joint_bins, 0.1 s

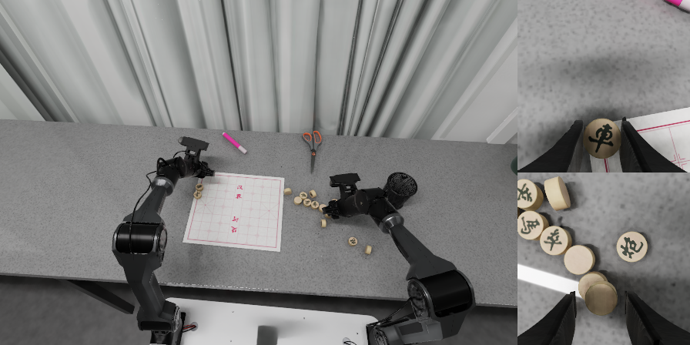R joints 17 90 -65 10 50 -6, 340 -177 46, 28 21 -94, 29 -95 -13, 36. L joints 1 104 -77 -20 32 28, 481 278 44, 58 -13 -80, -25 -97 -2, 25. Camera -116 43 905, 56 3 -82, 6 -100 0

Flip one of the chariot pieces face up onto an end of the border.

128 129 129 128 126 127 91 128 129 129 127 126 129 45
